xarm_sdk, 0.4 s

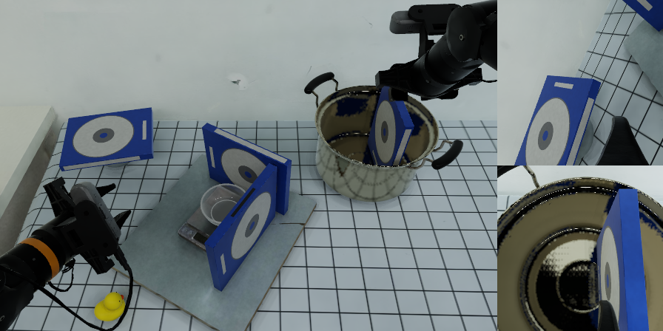R 519 -245 215, 57 1 -82, 2 -100 0, 44. L 365 223 135, 85 -35 -40, -52 -41 -75, 39. Camera 4 0 620, 67 2 -75, 0 -100 -3
right.set_servo_cartesian([518.7, -245.0, 214.8, -179.8, -34.8, 0.8])
right.set_gripper_position(373)
left.set_servo_cartesian([365.3, 223.0, 134.7, -117.8, -31.8, -96.9])
left.set_gripper_position(334)

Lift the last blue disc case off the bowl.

right.set_servo_cartesian([518.7, -245.0, 215.1, -179.7, -34.8, 0.6])
right.set_gripper_position(378)
left.set_servo_cartesian([405.4, 259.1, 123.9, -112.6, -19.9, -103.4])
left.set_gripper_position(381)
